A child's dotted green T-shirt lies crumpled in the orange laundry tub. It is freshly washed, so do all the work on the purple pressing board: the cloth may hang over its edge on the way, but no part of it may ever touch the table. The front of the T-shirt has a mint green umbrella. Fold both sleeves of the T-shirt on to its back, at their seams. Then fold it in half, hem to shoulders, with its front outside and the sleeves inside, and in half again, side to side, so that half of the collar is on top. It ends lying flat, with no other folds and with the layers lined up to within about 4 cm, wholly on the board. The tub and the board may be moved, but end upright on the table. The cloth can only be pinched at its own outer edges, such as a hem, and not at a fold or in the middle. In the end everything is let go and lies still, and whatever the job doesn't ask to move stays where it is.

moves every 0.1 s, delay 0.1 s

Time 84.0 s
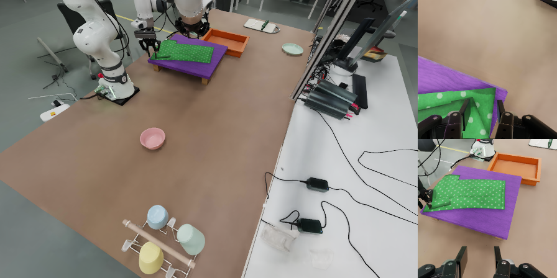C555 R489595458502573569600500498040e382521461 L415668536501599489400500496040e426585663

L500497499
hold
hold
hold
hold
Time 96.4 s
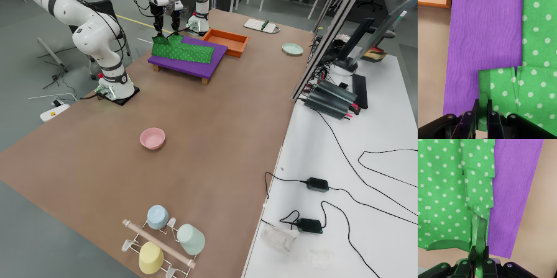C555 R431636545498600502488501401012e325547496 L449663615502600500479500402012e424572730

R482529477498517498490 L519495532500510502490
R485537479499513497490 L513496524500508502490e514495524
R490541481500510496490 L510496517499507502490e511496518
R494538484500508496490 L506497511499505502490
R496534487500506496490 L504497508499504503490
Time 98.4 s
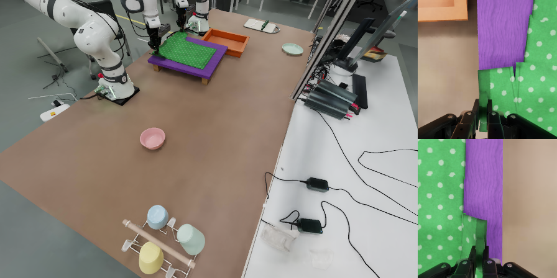C555 R424660535500600499467499406012e319553495 L457663627500600500467500406012e430570741

hold
hold
hold
hold
hold
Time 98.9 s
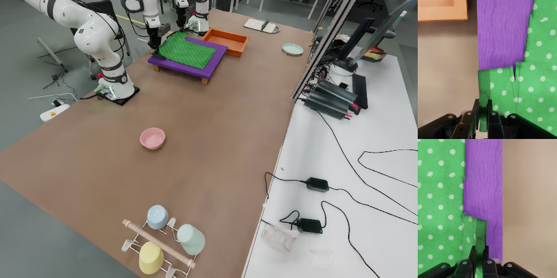C555 R424660535500600500466500406012e319553494 L457663627499600500467500406012e430570740

L500497497501500499490
L499494495503500498490
L496485488507500497490
L494477482511500495490
L492467474516500494490
L490461467519499493490
L488466462524498492490
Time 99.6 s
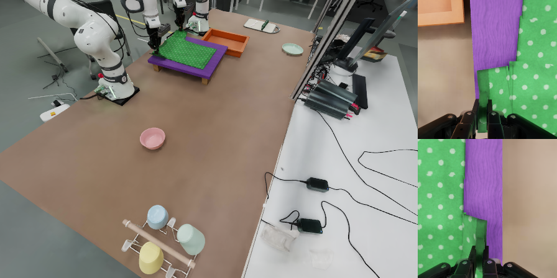C555 R424660535500600500466500406012e319553494 L455658623504600508465509407012e427568731

L486474459527497491490
L486489461528497490490
L486499463527497490490
L489505471523498490490
L491507478519499491490
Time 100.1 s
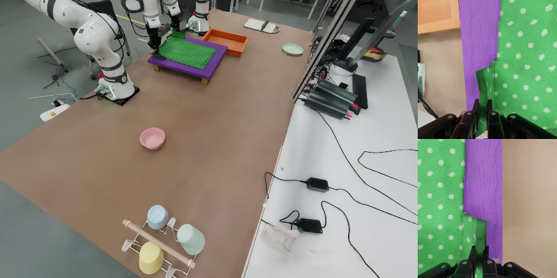C555 R424660535500600500466500406012e319553494 L451655610511592537467539414012e423564699

L494503486514499491490
L496500492510499492490
L500495496506499492490
L503493498504499493490
L505492499503499493528
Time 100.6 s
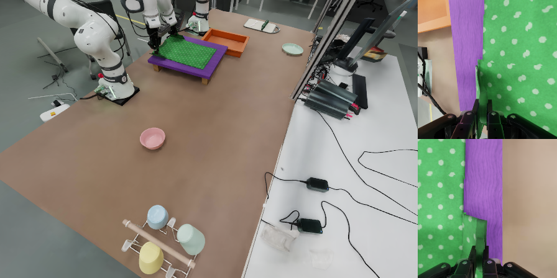C555 R424660535500600500466500406012e319553494 L448659605514586549469551420012e424566684

L506492500502499493528
L506493499502499494528
L506493499502499494520
L505494499502500495511
L504496498501500496500
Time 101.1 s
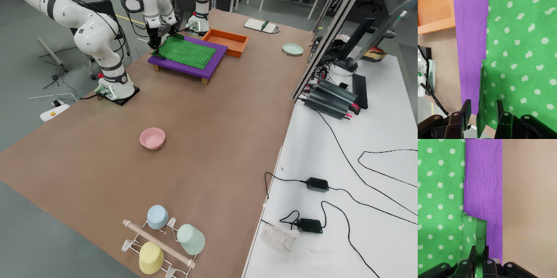C555 R424660535500600500467500406012e319553494 L448658605516585551470553421040e425566683

L502499499
hold
hold
hold
hold
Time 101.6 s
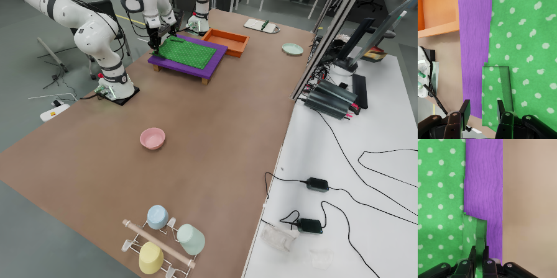C555 R424660535500600500467500406012e319553494 L449657605519584551472555421041e424568682

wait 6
L500493497
L501486493
L512473485499506503500
L523462479498511505500
R500497501499500501490 L540462477495522509500
R501495503497500501490 L552467479494529512500
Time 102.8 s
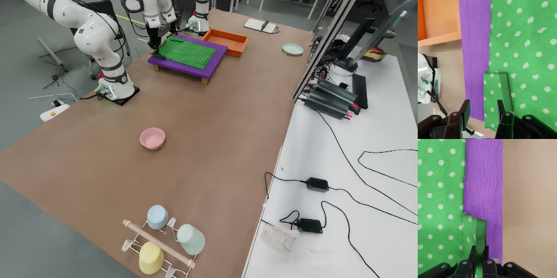C555 R424660535500600499467499406012e319553495 L453651601522585548467553422041e425566682

R502488507492500503490 L559480481492535515500
R503483510488501505490 L562492486491538516500
R504478514484503507490 L562501490491539516500
R505477517482503507490 L561504492491540515500
R505481520480504508490 L561506493491540515500
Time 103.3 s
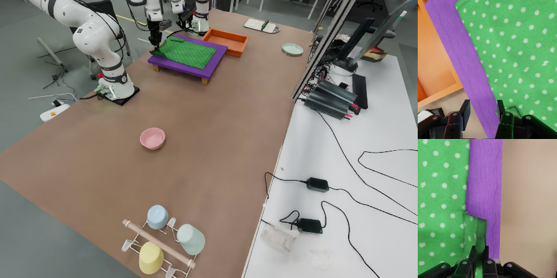C555 R425654536497599487470487406012e322553500 L475644591525592529430538440041e429558685

R505485522479503509490 L561505493491541516500e536452515
R505493525478503509490 L561506493491541516500e545448509
R505498528477503510490 L559506493491541517500
R505504530477503510490 L556509493491540518500
R505507531476503509490 L554512492491540518500
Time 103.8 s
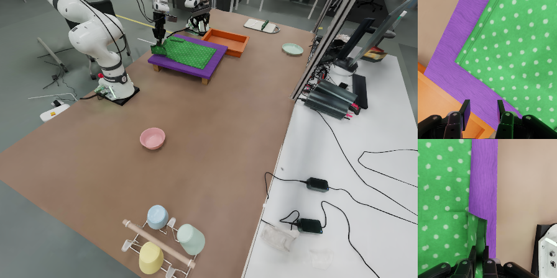C555 R428650542488591461472459413012e335552515 L500643585520598506405521479041e439546686

R504512529478503508490 L549517492492537517500
R503516527480503507490 L545521491493534516500
R502517523483502505490 L536521492494528514500
R502517519485502504490 L528520492494524512500
R502515514488501502490 L516517493495519510500
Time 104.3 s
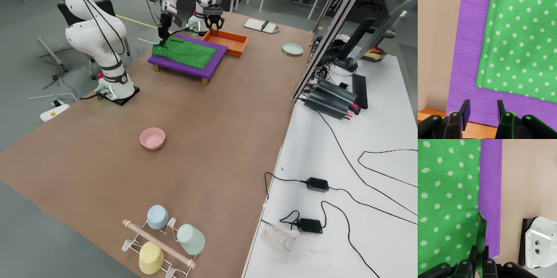C555 R430654550478578442476438425012e352557530 L521646582505600493402506518041e460532682

R501513511489501500490 L508514495496515508500e555483496
R500509507492501499490 L501511497497510505500
R498506505494501499490 L497508497498506503500
R497504504496501499529 L496506499499504502500
R497503503497501499529 L497506500
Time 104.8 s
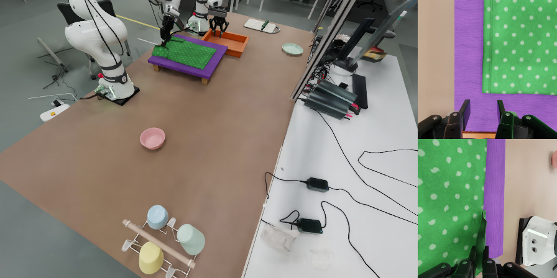C555 R431657553477573436478432430012e357563535 L525648580496599489405500531041e476527680

R497503503497501499528 L498505501
R497504502497501499518 L499505501
R497504502497501499508 L500504502
R498504501 L500504502
R500503501 L501504503
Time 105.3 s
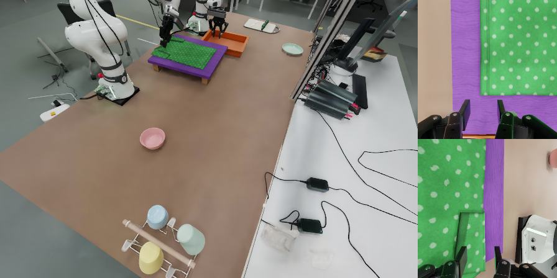C555 R430657554477572435477431432040e357564536 L524649580496599489406499533041e477526680

R500501500 L501503503
L500502502
hold
hold
hold
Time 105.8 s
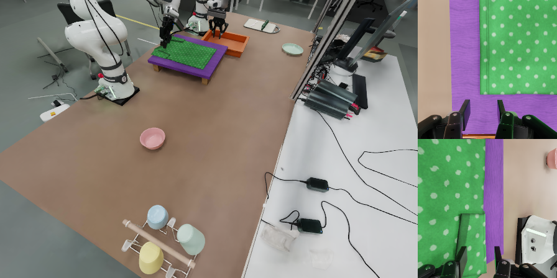C555 R431658553477571434476430433040e357566537 L524650580495599489406499534041e478526680

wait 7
R498500501
R498500501
hold
hold
hold
hold
hold
R502495504
R503490509
R519483507505492501500
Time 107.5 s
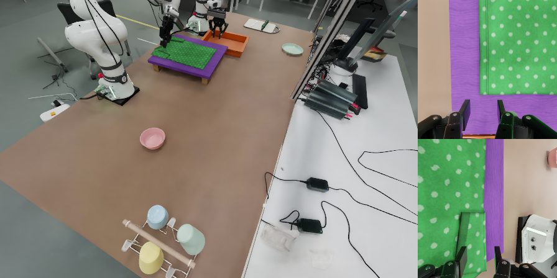C555 R430657554477572434476430432040e357565536 L524650580495599489406499534041e478526680

R536477504509483503500
R558480486516469505500
R572486470521459506500
R577492455525452508500
R574497447526449509500
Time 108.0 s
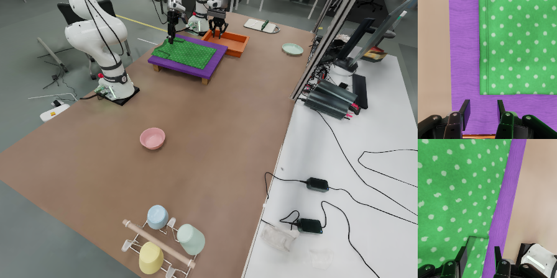C555 R448651553492581442500442419040e358559533 L524650580495599489406499534041e477526680

R570500445526447510500
R568502446527447510500
R566503450527446511500e556427428
R565503453528447511500e576429415
R560503462527450511500
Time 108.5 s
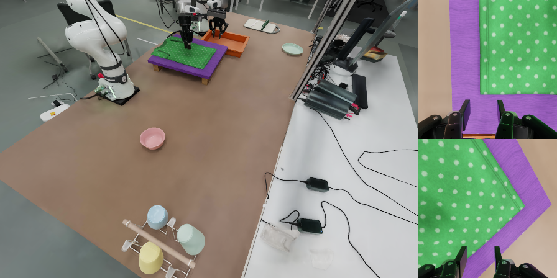C555 R478649532511595471556470423040e366541518 L524650580496599489406500534041e477526680

R557503469527454510500
R550501480525460508500
R545498488522465505500
R535494498517473502500
R530491502511479499500
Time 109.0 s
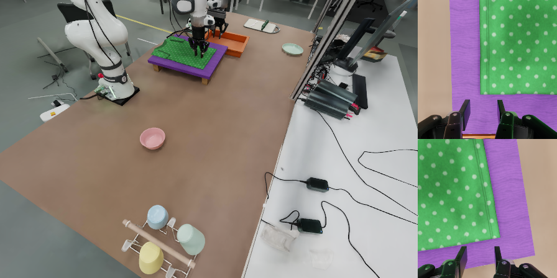C555 R496651517503600503588499453040e392526493 L524650580496599489406500534041e477526680

R520494505505486497500
R512498506501491498500
R507501505498494498500
R506501503498495498500
R507500500497496498500
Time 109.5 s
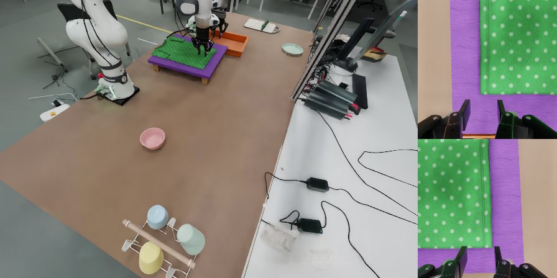C555 R500649518503599513593503464040e397525486 L524650580496599489406500533041e477526680

R508500498497497498500
R508500498497498498500
R506501498497498499500
R504501498
R502501498
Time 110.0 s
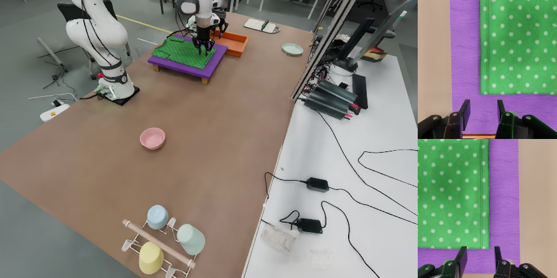C555 R501649518504599512594501467040e397526488 L524650580496599489406500533041e477526680

hold
hold
hold
hold
R499499501
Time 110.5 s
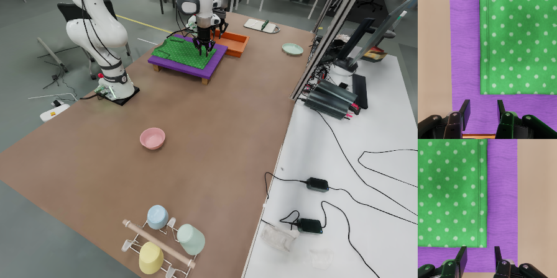C555 R502649518504599510594500467040e397527491 L524650580496599489406500533041e477526680

R499499502
R499499502
R499499502
R499499502
R499499502
R499499501
R499499501
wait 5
R499501499
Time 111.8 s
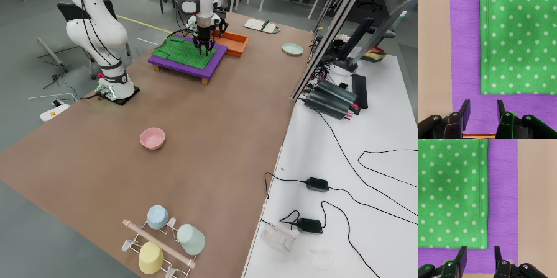C555 R502649518503599511594500467040e397526490 L524650580496599489406500533041e477526679

R499502499
R500508500 L499507497
R500515501 L499514493
R502532503500501499500 L498527486
R504530501 L500526484
R508543499497502498500 L500535476498501500500
R510544498495502497500 L500534476
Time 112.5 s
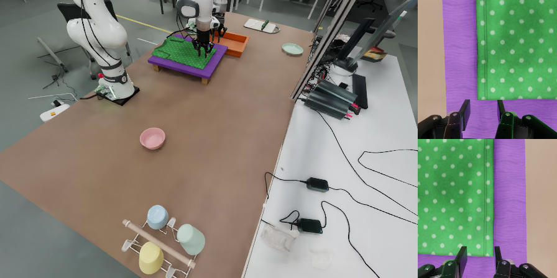C555 R500654521501599515594504467040e399528493 L523657579496599491406499534041e478528674

R511546498495502497500 L502537478
R511539496495501497500 L506532484
R512531496495501497500 L507527487500502497500
R513521497496500497500 L508519488499502497500
R514513498497500496500 L507512488498502498500
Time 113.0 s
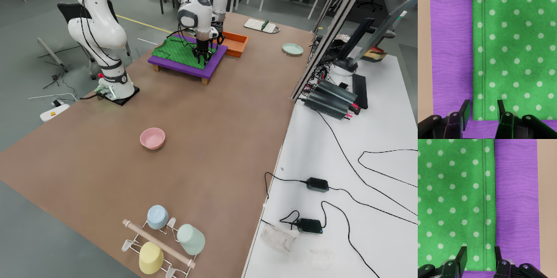C555 R500667521501599513594504466040e402533503 L521668575494599490406498533041e476533665

R513508498498500496500 L507507489498502498500
R512505498498500496500 L507504490
R511503498498501497460 L507502490498501499460
R511503498498501497460 L506502490498501499460
R511503498498501497463 L506502491498501499462
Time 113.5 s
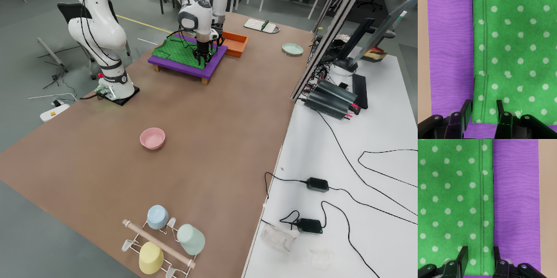C555 R500669521501599513594503466032e403535505 L522670575495599491406499533033e475534663

R509503498498501497473 L504504493498502499472
R506503499498500498484 L503504493498502499481
R503502500499500499489 L502504494499502499488
R502502501500500499489 L502504495499501499488
R500502500500500500489 L503504497500500499488
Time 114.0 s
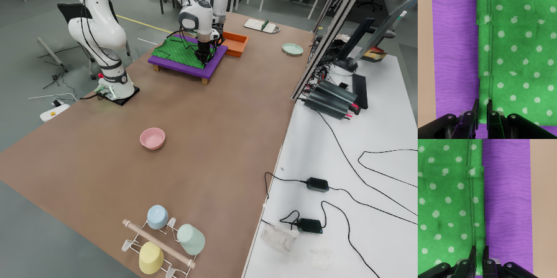C555 R503669521504599511594500465012e404536506 L522670573495599489406499534012e475535662

L503503499
L503503502
L502503503
L501503503
L501503503
L501503503
L501503503
L501503503
L501503503
L501503503
L501503503
L501503503
R503496497 L506497502
R508490496 L510492500
R519475492 L522476496
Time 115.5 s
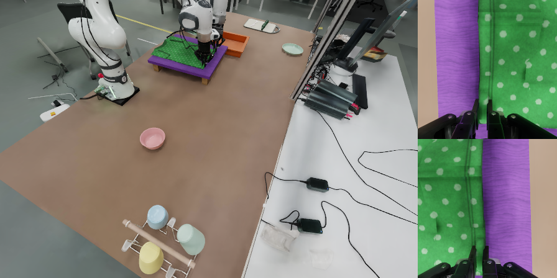C555 R504669521504599511594500465012e404536506 L523670572496599488406500534012e475535661

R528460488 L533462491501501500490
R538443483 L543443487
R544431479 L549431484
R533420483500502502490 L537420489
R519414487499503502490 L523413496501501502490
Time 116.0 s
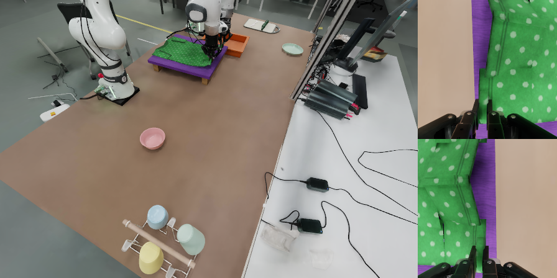C555 R517655517506599512594498467012e405535504 L536656567498599488406502535012e477534663

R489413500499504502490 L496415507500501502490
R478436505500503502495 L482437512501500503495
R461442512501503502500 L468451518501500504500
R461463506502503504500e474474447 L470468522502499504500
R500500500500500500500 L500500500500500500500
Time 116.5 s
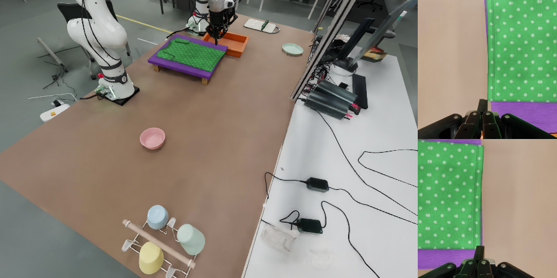C555 R520629518511599507594492466000e400530497 L537629564500599485408506538000e482527674

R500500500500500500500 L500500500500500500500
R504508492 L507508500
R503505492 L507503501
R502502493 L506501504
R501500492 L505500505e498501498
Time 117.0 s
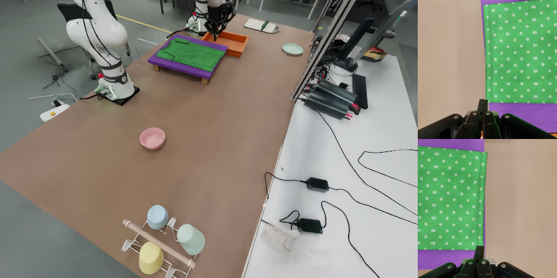C555 R519627521512599508594491467000e398528494 L535627563502599484408508540000e482526677

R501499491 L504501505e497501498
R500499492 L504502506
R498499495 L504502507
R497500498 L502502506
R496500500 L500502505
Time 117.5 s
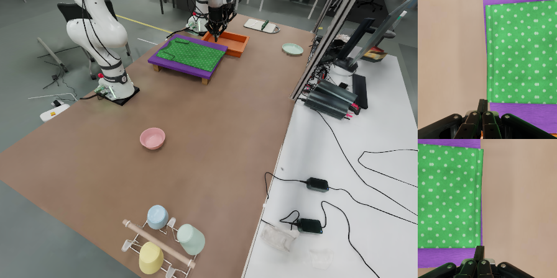C555 R520627519512599507594491466000e398528495 L536627563501599484408507538000e482526677

R496500500 L499501503
R496500500 L499500502
R497499500
R497499501
R498499501
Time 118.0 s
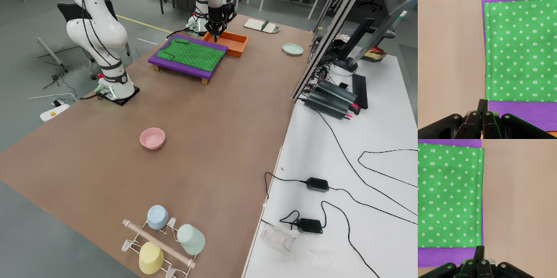C555 R519627519511599507594491466000e398528495 L536627565500599485408505538000e482526676

R499499501
R499498501
R499498501
hold
hold
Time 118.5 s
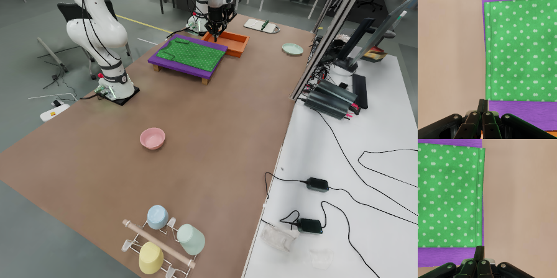C555 R519627519511599507594492466000e398528494 L536627565500599485408506538000e481527676

hold
hold
hold
hold
R500508497500500500540 L501507500500500501540
R499515496500501501540 L501514501500500501540
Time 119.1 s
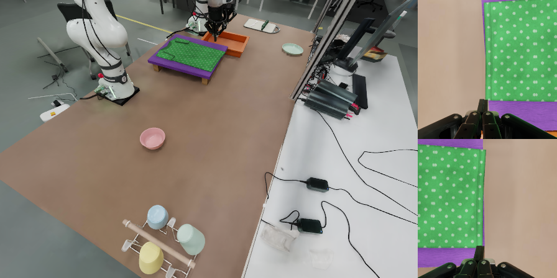C555 R519626519511599507594492466002e398528494 L536627564500599485408506538002e481527676

R498533492500501502537 L503532502501500502537
R499550489501502502527 L506549503501500502528
R501571485501503503517 L511568503501500503520
R503586481500504502507 L516580503501500502511
R505592479499504502500 L518584503502499501500
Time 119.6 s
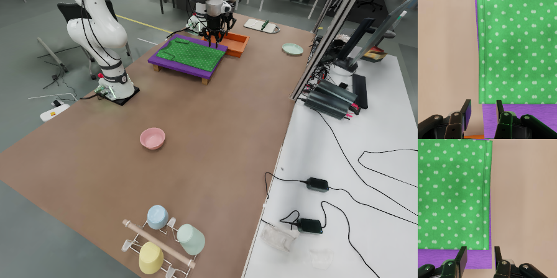C555 R516638518506599511594498466040e401530496 L535640566494599487408500539039e482529671

R506593478498504502500 L519584502502499499500
R509577483497503501500 L516569498502500498500
R510560488497502499500 L512553494501500497500
R512542494498501498500 L510535490500501496500
R512529499 L508521487498501496500
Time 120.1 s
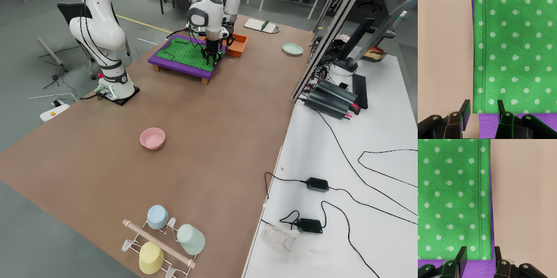C555 R514664512502600510593502463040e409538507 L537666570491599491407495538041e480538656

R512520499 L507512486497501497500
R512516499500502497500 L507507487497500497500
R512512498500502497500e508511509 L508504488497500498500
R511511497 L507503489498500498500
R511510497500501498460 L507503490498500497460
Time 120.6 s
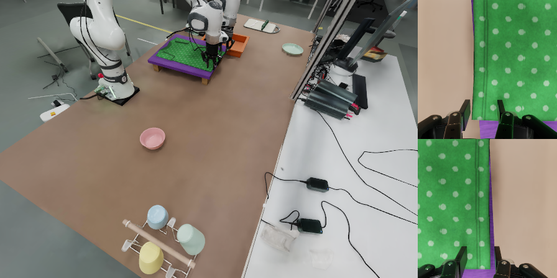C555 R515668513502600510593502463040e411541509 L538670569491599491408495538041e479540653

R510509496500501498460 L506503490498500497460
R510509496499501498463 L506503491498500497462
R509509496499502498474 L504505493499501498472
R509508496499501498484 L502505494499501498480
R507507497499501499489 L502505496500501499488
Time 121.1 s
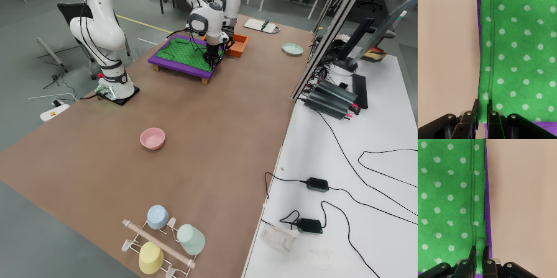C555 R516669513503599510593501463012e412542510 L539670567492599490407497538012e480541652

R505506499500501499489 L502505498500500499488
R503506500500500499489 L502505498500500499488
R502506500 L501505499
R501506500 L501505499
R500506500 L501505499
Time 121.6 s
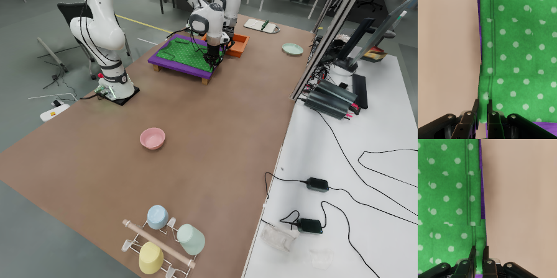C555 R517669512504599510593500463012e412543510 L539670566492599489408497538012e480541652

R499506500 L502505500
R499506500 L502505500
R499506500 L502505500
R499506500 L502505500
R498506500 L503505501
R498506500 L503505501
R498506500 L503505501
R498506500 L503505501
R498506499 L503505501
R498506499 L503505501
R498506499 L502505501
R498506499 L502505501
R498506499 L502505501
R498506499 L502505501
R499501499 L504500500
R500497498 L505496500
R503487497 L508486499
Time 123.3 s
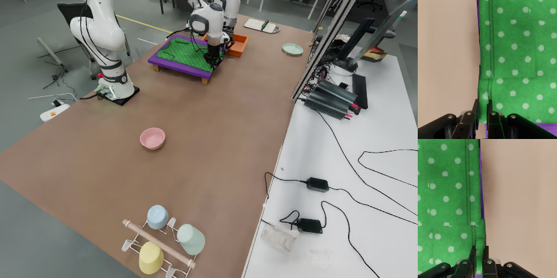C555 R518669512504599510593500463012e413543510 L539670566492599489408497538012e480541652

R505476496499501500490 L511475498
R508463494 L514461498
R506453493 L514451498
R503446495500503503490 L511443498
R499442497501503503490 L508440499
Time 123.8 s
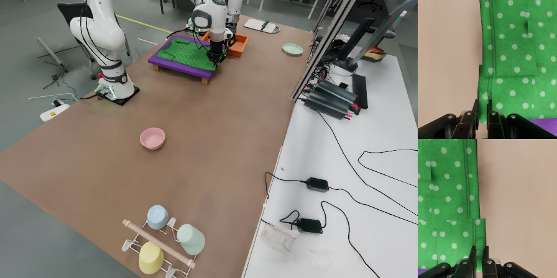C555 R523662510507599509593497464012e412542509 L544662564495599489408499539012e481539654

R492439499501503503490 L502439503
R486439501501503503490 L497438506
R475440506501503503490 L487439511501498501490
R467442510501503503490 L478440514
R458444513502503502490e458465457 L469442518500498501490
